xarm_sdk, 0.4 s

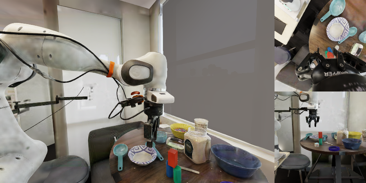R 453 -97 166, -5 3 -100, 77 63 -2, 60. Camera 216 -460 400, 43 90 -7, 90 -44 -2
arm.set_servo_cartesian([453.0, -96.8, 166.2, -179.1, -3.0, 129.3])
arm.set_gripper_position(574)

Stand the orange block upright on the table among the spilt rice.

arm.set_servo_cartesian([502.4, -129.8, 169.8, -179.5, -1.0, 119.8])
arm.set_gripper_position(573)
